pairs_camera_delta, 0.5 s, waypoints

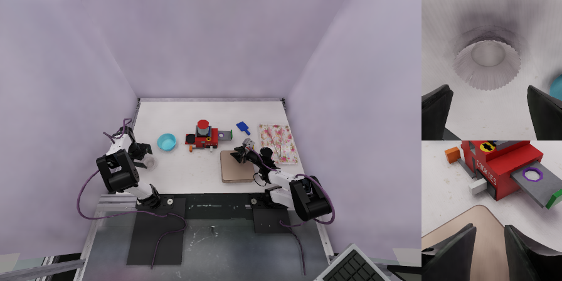R 133 62 929, -80 -41 43, 58 -69 42, 31. L -375 114 956, -5 50 86, 19 -84 50, 86. Camera 945, 1 -51 -86

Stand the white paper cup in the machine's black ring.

R: position x=+0 y=+0 z=+0 rotation rx=-0.1 ry=+0.0 rz=+0.0 grip=-1 | L: position x=-2 y=+15 z=+24 rotation rx=+0.2 ry=-1.2 rz=+0.6 grip=+1
